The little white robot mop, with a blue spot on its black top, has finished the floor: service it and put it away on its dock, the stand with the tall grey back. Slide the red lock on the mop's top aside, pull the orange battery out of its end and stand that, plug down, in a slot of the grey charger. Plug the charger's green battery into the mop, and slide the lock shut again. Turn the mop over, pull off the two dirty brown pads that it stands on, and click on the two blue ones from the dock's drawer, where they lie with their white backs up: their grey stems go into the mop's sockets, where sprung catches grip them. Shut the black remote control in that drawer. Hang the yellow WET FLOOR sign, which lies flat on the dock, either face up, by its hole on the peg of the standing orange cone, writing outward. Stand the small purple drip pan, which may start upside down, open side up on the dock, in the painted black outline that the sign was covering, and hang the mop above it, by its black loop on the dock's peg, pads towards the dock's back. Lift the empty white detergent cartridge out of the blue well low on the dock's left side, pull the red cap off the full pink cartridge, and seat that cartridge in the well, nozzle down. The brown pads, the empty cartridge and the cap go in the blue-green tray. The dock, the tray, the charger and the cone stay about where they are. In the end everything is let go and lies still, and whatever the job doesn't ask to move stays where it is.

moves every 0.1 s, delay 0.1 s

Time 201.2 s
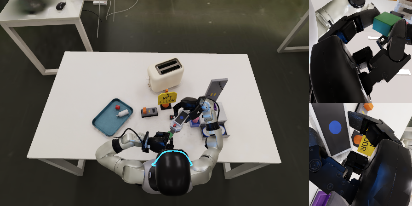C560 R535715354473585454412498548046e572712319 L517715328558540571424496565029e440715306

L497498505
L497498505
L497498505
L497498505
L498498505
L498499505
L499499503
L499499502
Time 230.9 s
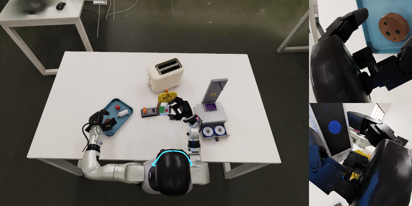C560 R519702359402485485497440580045e551738304 L434741361550584523522513403075e431704288

L541469499515513483500
L540468499515513483500
L539469498515513482500
L539469498515513482500
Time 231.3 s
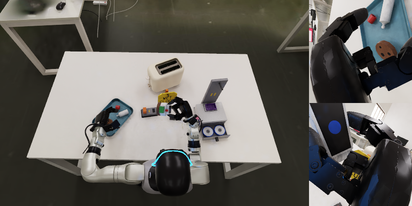C560 R519702359402485485497440580045e551738304 L447732360567569526512525404076e431704285

L539470497515513482500
L539471496514513482500
L538472495514513482500
L538472495514513483505
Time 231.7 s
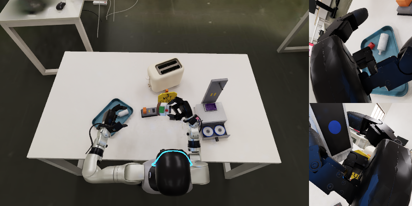C560 R519702359402485485497440580045e551738304 L460723360583550525504539408076e431708285

L538472495514513483505
L538473495514513483505e509526512
L538474494513514483505e511527514
L538474494513514484505
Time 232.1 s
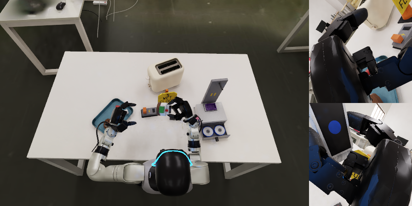C560 R519702359402485485497440580045e551738304 L473713359594527519501554416078e434715289

L538474494514514485500
L539477493513514485500
L538477493513513485500
L535479494512512486500
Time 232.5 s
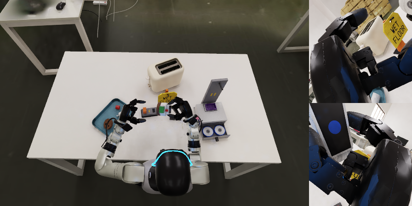C560 R519702359402485485497440580045e551738304 L487703358600507507501568427079e439722296

L533481495510512487500
L525487496507509491500
L518491496505507493500
L511496497503504496500
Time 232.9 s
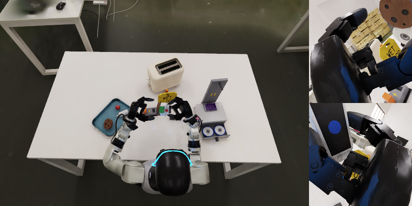C560 R519702359402485485497440580045e551738304 L497696358600493496503576435079e446727303

L507498497502503498500
L505499497
L505499497
L505499497
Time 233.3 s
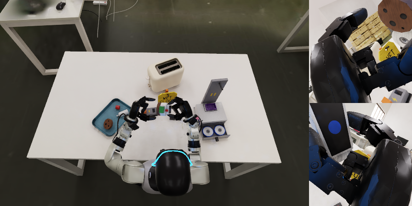C560 R519702359402485485497440580045e551738304 L498696358599491495503577436079e447727304

L504499497
L504499497
L504499497
L504499497
L504499497
L504499497
L504499497
L504499498
L504498498
L503498498
L503499498
L503499498
L503499498
L503499498
L503499498
L503500498
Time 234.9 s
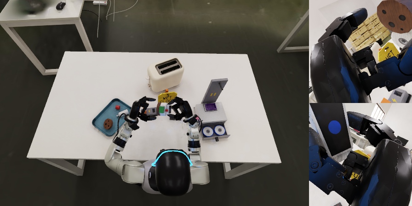C560 R519702359402485485497440580045e551738304 L498696357599491494503577436079e447727304

L502500498
L501499498
hold
hold
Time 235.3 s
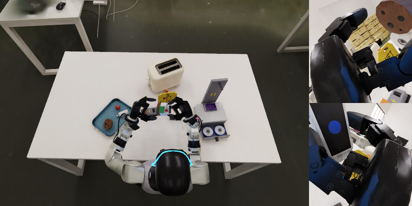C560 R519702359402485485497440580045e551738304 L499696357599491493503577436079e447728305

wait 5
L504500500
L508500500500501499500
L508500500
L508500500
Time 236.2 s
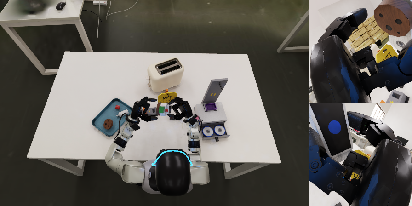C560 R519702359402485485497440580045e551738304 L500695357599490492503577437079e448728305

L508500501
L510499500
L509500499
L508500499
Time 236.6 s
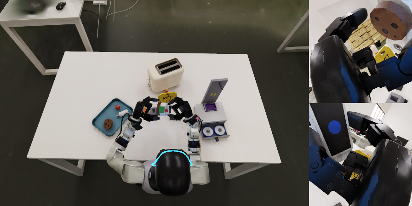C560 R519702359402485485497440580045e551738304 L503695357599490492503577436079e449728306

L508500500
L506499500501500500460
L503500500501500500460
L501500500501500500460
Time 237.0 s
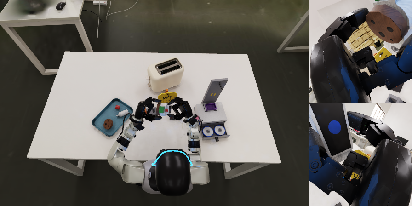C560 R519702359402485485497440580045e551738304 L505695357599490492503577437068e450728307

L501500500500500499460
L501500500500500499460
L501500500500500500460
hold
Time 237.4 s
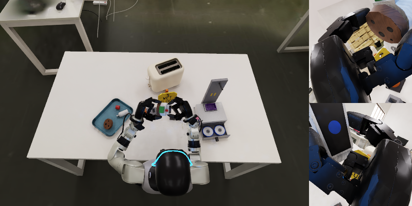C560 R519702359402485485497440580045e551738304 L505695357599490492503577437064e450728307

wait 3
L499500500
L498500501
L494501501
L491502502
L486502503
L483503505
L481504506
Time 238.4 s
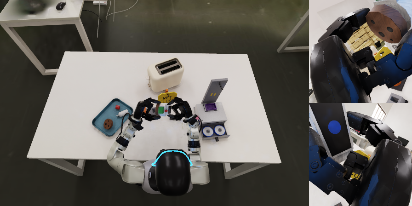C560 R519702359402485484496440580046e551738304 L503696357599491491501578438064e449728306

L481504506499499500490
L479506509496496502490
L477509512494494505490
R504501499499500498490 L475513517490492508490
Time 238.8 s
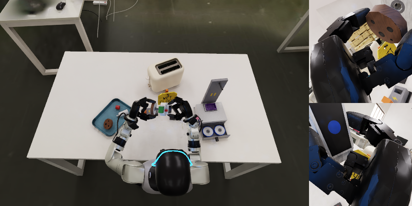C560 R519702359402484485497440580046e551738304 L497698359600494493500577436064e447727304

R508502499498500495490 L473517522487490510490
R518503497497501490490 L471519524486488512490
R525504496496502487490 L470520525485488512490
R533504495494503483490 L470520526485488513490
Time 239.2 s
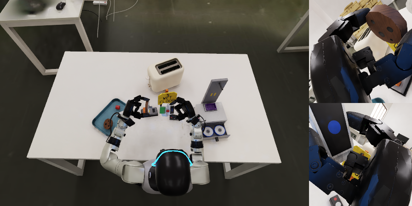C560 R523703358401493486493442581046e555737304 L488705365600508504498567425064e443723303

R536504494493503481490 L471519526485488512490
R541505494493504479490 L470520526486487513490
R541506494492504479490 L470521525485487513490
R542505494493505479490 L470520525486487514490
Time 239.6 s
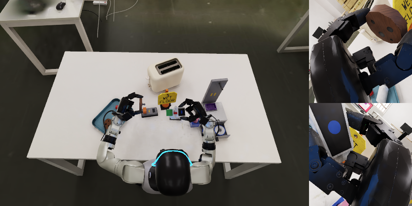C560 R535705356402517489482452586046e568733302 L479712373596526514498552415064e440718303

R543504495493506480490 L469521525485487514490
R543507495493506480490 L469522525486487514490
R545511496493506480490 L468523524485486514490
R533508499495505487490 L476516516490489509490
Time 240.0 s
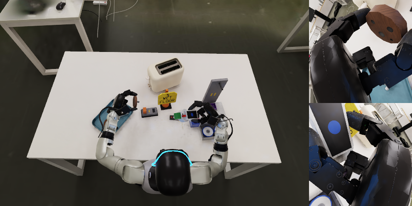C560 R549707353410542490474465590046e578726299 L470719381588544520503537407064e440714307

R532511499497505487490 L478515511490489508490
R534516498496505485490 L477514509490489508490
R533515498496506486490 L479511508491490507490
R533515498497506486490e505495494 L477511504491488506490
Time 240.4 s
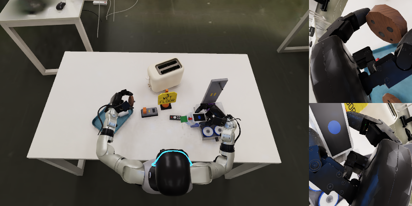C560 R558712352418557489471475592046e582722296 L464725385580555523510526404064e441712309

R535518497497506485490e505496494 L476511501491486505490
R534517498497506486490 L478508501492487505490
R534519497496505485490 L480508499492487504490
R536520496496505484490 L478510498491486504490
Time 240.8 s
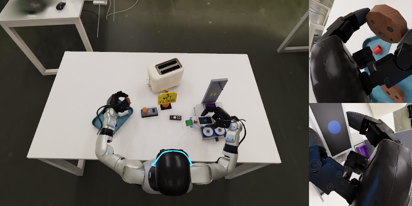C560 R567719351428569489470485594045e584721294 L458730384573563526521516404064e440711309

R534518496496505485490 L480507498493487504490
R533520496496505485490 L480509498492487504490
R535521496496505483490 L478509497491485504490
R532519496496505485490 L480507498492487503490
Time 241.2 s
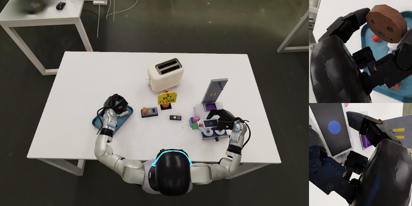C560 R577726350442580487471494596045e585719293 L452734383565570529534507406064e439710309

R531519497496505486490 L478509497491485504490
R530520498497505487490 L475511497490483505490
R526518500497505489490 L471514496488480505490
R519514502499504492490 L470517495486480505490
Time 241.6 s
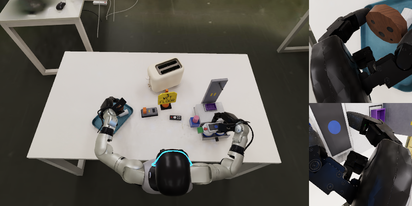C560 R585734349455588484474504596045e586717293 L445738381557576530549498413064e440709310

R512508502500503496490 L471518495486480505490
R509504502501502498490 L470518494487480506490
R506500502 L476512495492486505490
R506498501 L479512496493489505490
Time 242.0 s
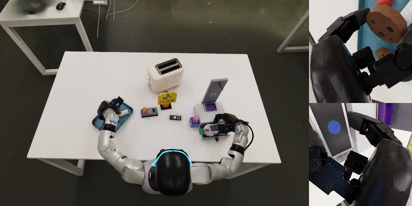C560 R587738349459590483474507596045e586717294 L438744379548583528566488426064e443708314

R505497500501503500490 L482512498494491504490
R505497500501503500490 L484511498495492504490
R505497501501503500490 L488511498497494503490
R506496501501503500490 L490509498498496503490
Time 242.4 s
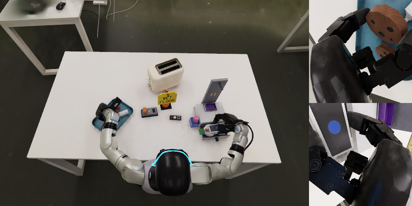C560 R587738349460590483474507596045e586717294 L434749378543586527572485433064e445709316

R506497500501503500490 L492509499499497503490
R506497500501503500490 L492507499499497503490
R506496500501503500490 L494508499
R506496500501503500490 L493508499
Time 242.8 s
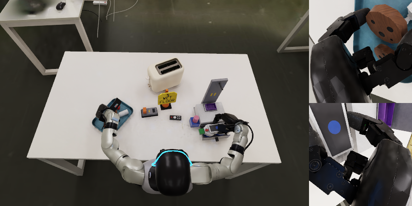C560 R587738349460590483474507596045e586717294 L433752378541587526574484435064e446710317

R506496500501503500490 L494507500
R506496500501503500490 L494505500
R506496500 L495504500
R505497500 L494502499
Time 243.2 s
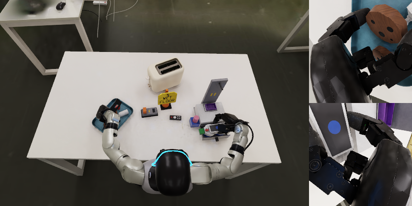C560 R588738349460590483475507597045e586717294 L433754378541587526575484435064e447711317

R504498500 L494500499
R503499500 L494499500
R502499500 L495499500
R502499500 L494499499
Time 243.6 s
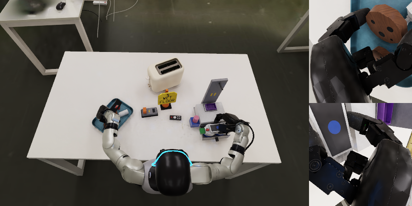C560 R588738349459590484476506597045e586717294 L433755378541587526575485435064e447712317

R502499500 L496499500
L496499500
R502499500 L495499500
L495499500
L495499500
L496499500
L496499500
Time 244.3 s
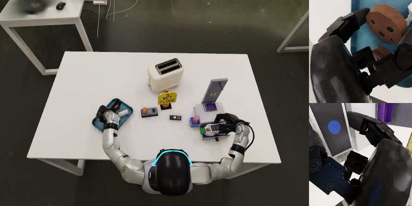C560 R589738349459590484477506597045e586717294 L433755378541587527575485436064e447712317

L497499500
L497499500
L497499500
L497499500
L497499500
L498499500
hold
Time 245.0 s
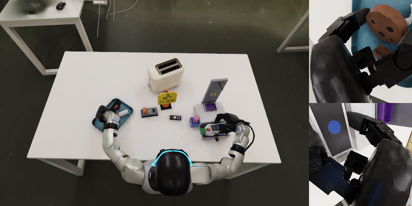C560 R589737349459590485477506597045e586717294 L432755378540588527575485436064e447712317

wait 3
R499502502500500501490
R499504504499500502490
R499505505499500503490
R497508504498499503490
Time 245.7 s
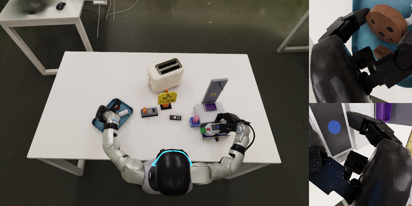C560 R589737350458590485477505597045e586717294 L432755378539588527575486436064e447711317

R497509504498499503490
R497509505498499503490
R497507503
R497505501
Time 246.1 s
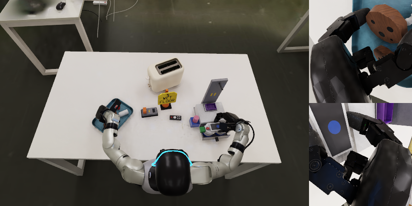C560 R589739352455588484477506597045e585716297 L432754378539588527576486436064e447711317

R497505500
R496507500
R496509500
R496509500
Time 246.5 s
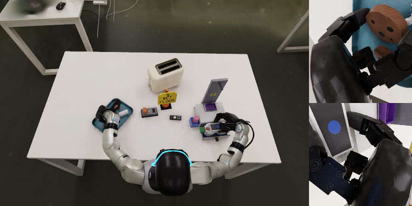C560 R589741352455588484477506597045e585717298 L432754378539588527576486436064e447711317

R497509499
R498509498
R498508496
R498509495
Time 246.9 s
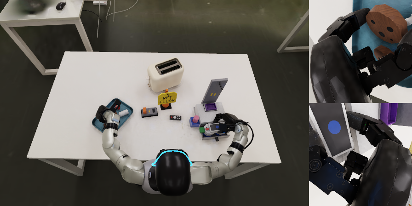C560 R589742352456588485477505597045e585717297 L432754378539588527576486436064e447711317

R498510494
R498512493497500501490
R498513493496500501490
R498515494495500501490
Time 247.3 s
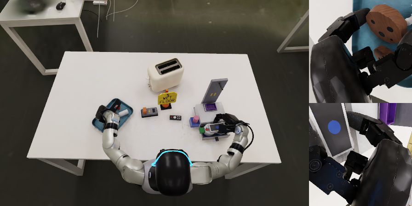C560 R589742352456589487476502597045e585717297 L432754378539588527576486436064e447711317

R498516494495500501490
R498518494495501501490
R498520493494501501490
R498521492492501501490
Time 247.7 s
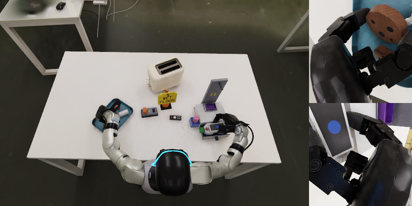C560 R589742352455589490476499597045e585718297 L432754378539588527576486436064e447711317

R499520491492500501490
R498519490491500501490
R498519490491501500490
R498519490491501500490
